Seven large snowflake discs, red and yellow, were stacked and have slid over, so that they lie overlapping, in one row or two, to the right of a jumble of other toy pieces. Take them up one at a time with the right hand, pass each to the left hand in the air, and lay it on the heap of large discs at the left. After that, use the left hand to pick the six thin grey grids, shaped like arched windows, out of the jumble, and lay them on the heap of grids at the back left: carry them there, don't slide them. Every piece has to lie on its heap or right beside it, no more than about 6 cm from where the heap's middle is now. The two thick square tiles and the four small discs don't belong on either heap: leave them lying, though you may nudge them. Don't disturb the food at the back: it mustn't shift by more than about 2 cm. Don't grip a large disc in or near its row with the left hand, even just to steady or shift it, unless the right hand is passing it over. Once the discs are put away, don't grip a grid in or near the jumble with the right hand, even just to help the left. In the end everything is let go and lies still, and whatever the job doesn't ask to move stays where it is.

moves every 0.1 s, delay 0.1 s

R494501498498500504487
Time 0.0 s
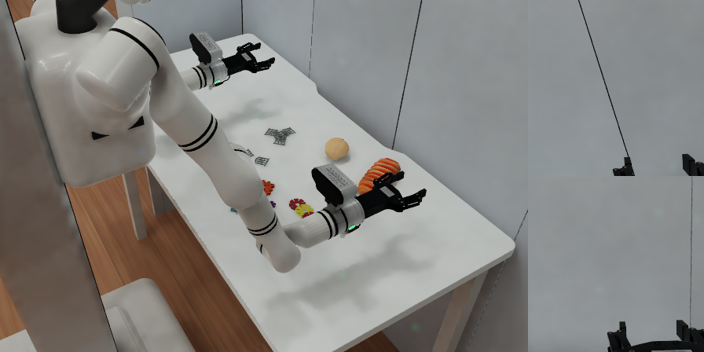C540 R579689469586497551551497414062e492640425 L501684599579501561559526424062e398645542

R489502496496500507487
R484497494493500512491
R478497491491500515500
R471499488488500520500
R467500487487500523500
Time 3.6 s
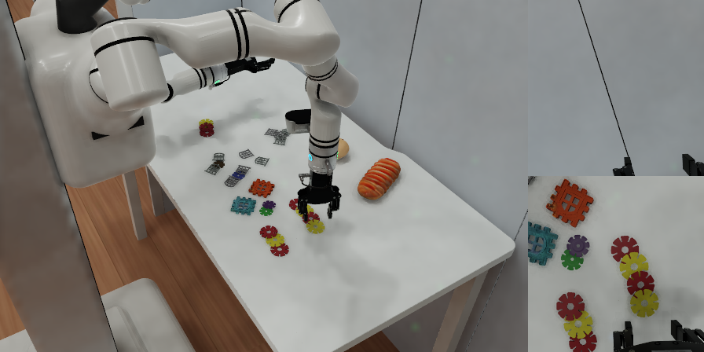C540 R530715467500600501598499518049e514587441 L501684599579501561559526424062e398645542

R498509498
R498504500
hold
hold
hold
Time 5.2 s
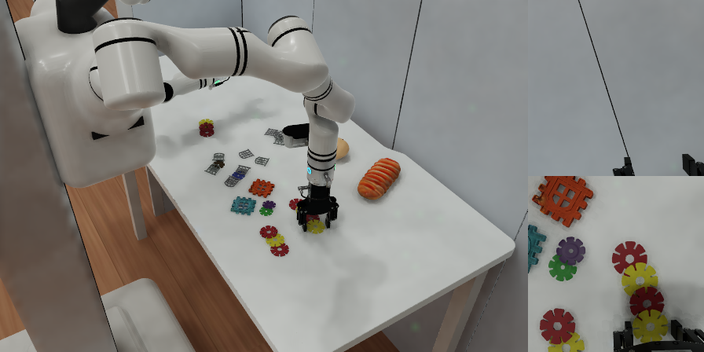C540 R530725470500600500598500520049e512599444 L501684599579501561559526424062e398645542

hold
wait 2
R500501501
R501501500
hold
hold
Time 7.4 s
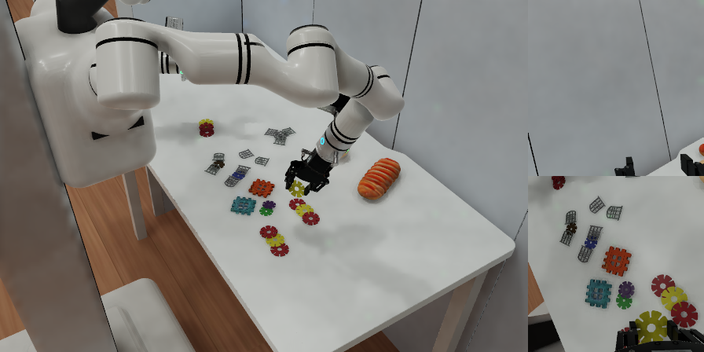C540 R515698478456586528589546496039e518596427 L491675565600506500499514401058e380626564

R473466509509514521504 L484486454497527500500
R474466512510514521500 L484487455498526501500
R476468513509514522500 L484487455497526501500
R477469514509514522500 L484487455497526500500e514494505
R480471517510514522490 L486487455497526500500e516499502
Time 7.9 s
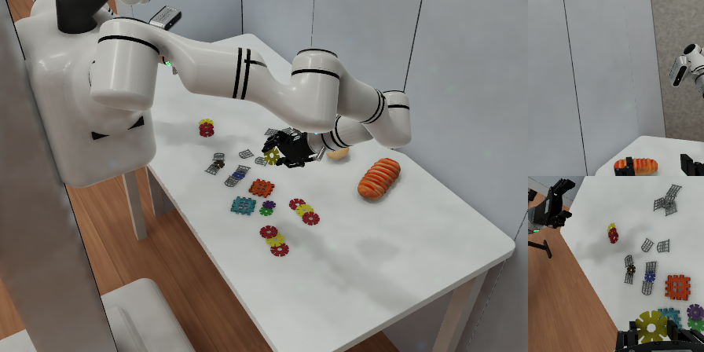C540 R502680485439558553562577487039e518601417 L483668541588506454453506412058e388617572

R480472517510514523504 L488487456497525500500
R481475519510514523500 L491486453496526499500
R479476519510514523500 L492488451496527500500
R476476521510514523490 L497491458497522500500
R474477521510514523490 L500494466498518500500e527513488
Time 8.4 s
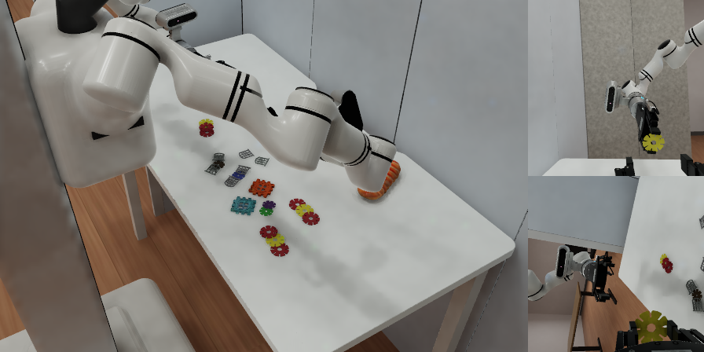C540 R492666496439521576524597492039e515611409 L479662519561501421420501439058e400618571

R477482519508511519504 L502497473499511500500e512512491
R481488516507509516500 L508495480499503498500
R488492514504506509500 L507498485
R490497510502502505500 L504499489
R497497506 L502499495
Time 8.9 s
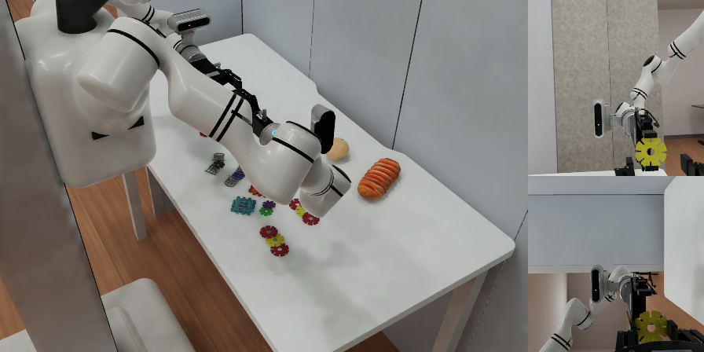C540 R484661503447501585501600499039e510619403 L481661509553500415415500447058e406621569

R499499502 L501499498
hold
hold
L504500495
L508500489
L508498487
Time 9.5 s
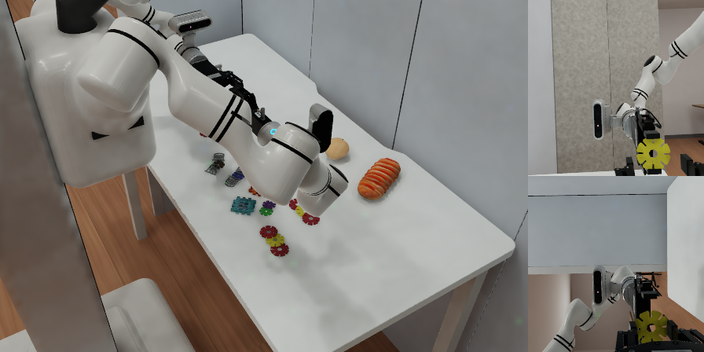C540 R483660504447500585500600500039e510620404 L482661507553500415415500447058e406621569

R500500500500500500490 L507498487
R500500500500500500504 L505499491
L504499493
L503499497
R500500500500500500490 L501499498e497503499
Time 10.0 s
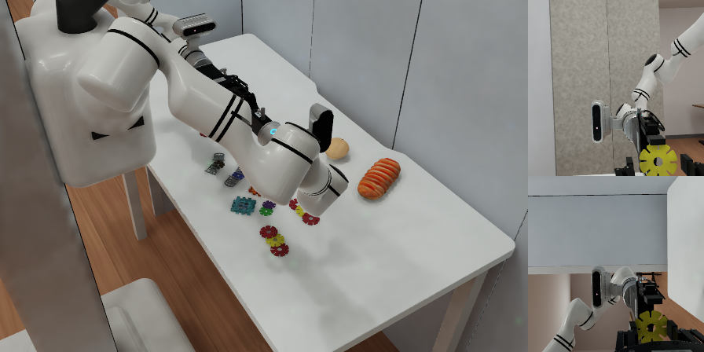C540 R483660504447500585500600500039e510620404 L485661503553500415415500447058e407622568

Le496503499
R500500500500500500504
hold
L500500499500500500474
L500500499500501500474
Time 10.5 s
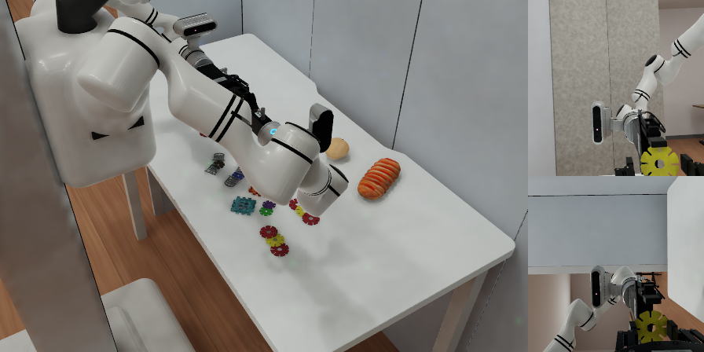C540 R483660504447500585500600500039e510620404 L485661503553500415415500447050e407622568

L500500500500500500483
L500500501500500500492
L500500500500500500492
L500500501501500500492
hold
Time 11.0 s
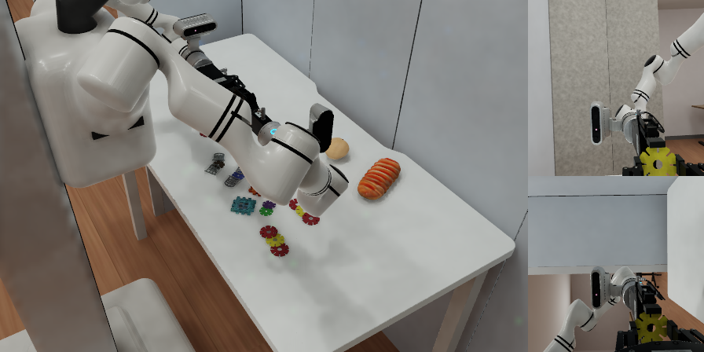C540 R483660504447500585500600500039e510620404 L485661502552500415415500448041e407622568

hold
hold
hold
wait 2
R502500497500500500514 L499500503
R504500495500500500511 L498500505
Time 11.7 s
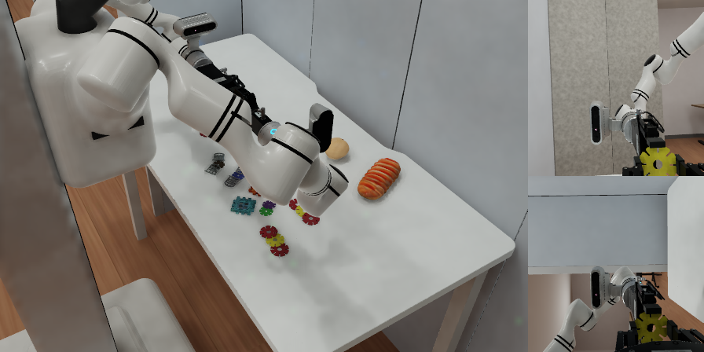C540 R483660504447500585500600500042e510619404 L484660502552500415415500448041e406620569

R510504488498497495507 L493503514504500503490
R514508483496494490500 L489505519507500505490
R522512479494489482500 L485512529514500508490
R526517476492485477500 L482517533518501511490
R527518478492484474500 L484520536520500512490
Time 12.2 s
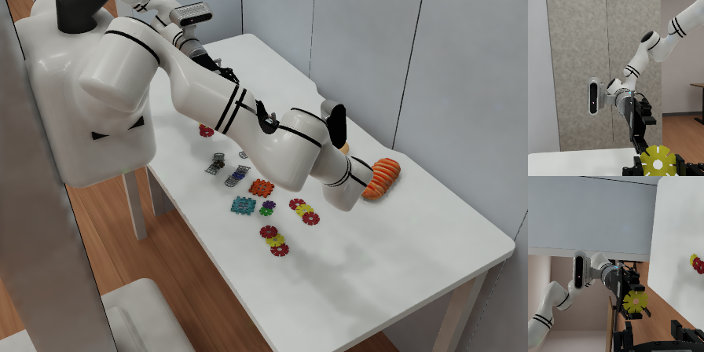C540 R490665494437518575522597494049e514613408 L479665515551522417415500447041e402610574

R522518480492484474500 L485521533520500512490e490464511
R520520481491484475500 L484524533520501512490e493468508
R520522481491484475500 L487523534520501511490
R523524483492484475500 L487525533520500512490
R525526485492483475500 L487527532520501512490
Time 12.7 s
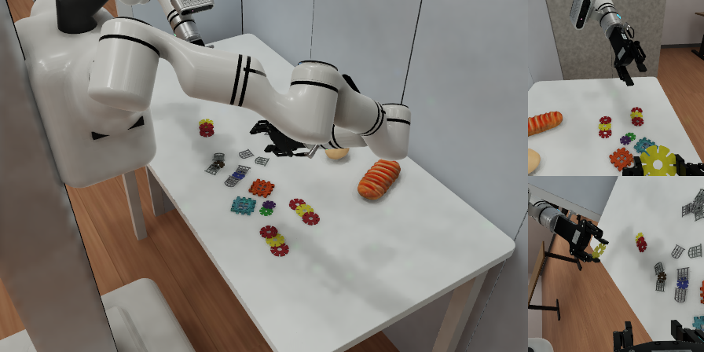C540 R500677483435557550563577494049e518600418 L472678533542560433415500447041e400592579

R529529488492484475500 L487528531520501512490
R530529490493484476500 L488529532521501512490e509484498
R531531492493484476500 L488530530521501512490e512489497
R533532494492484476500 L491529529520502510490
R531533495492483476500 L490531528520502511490
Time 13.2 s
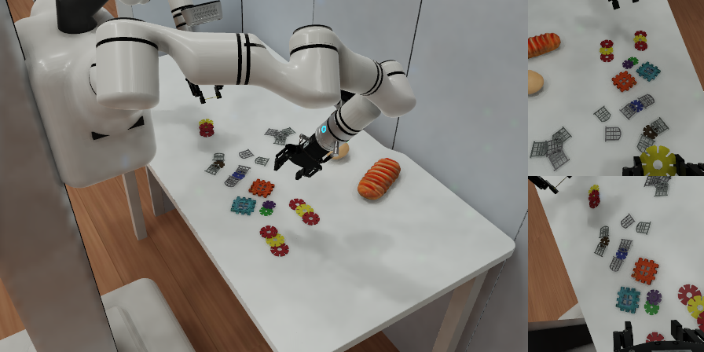C540 R516694477456587523590543507049e518593428 L465693551526588460416500447041e407584578

R527533497492483477500 L488534527520501512490
R521534497492483477500 L490535523520502513490
R517534497493483476500 L491536521520503512490
R510529499494485481500 L494532514517503510490
R506523503496487485500 L495528509513502508490
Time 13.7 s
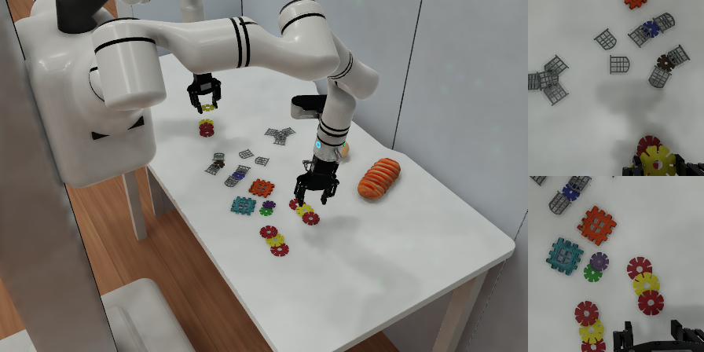C540 R528711473491600502595508530049e515590439 L461710563505600494416501446041e420587574

R503517505498492491500 L497520504507502505490
R498513504499495496500 L497514501503502503490
R500507502 L497508501e497512501
R500503502 L496504499e495509502
R501500503 L497502498
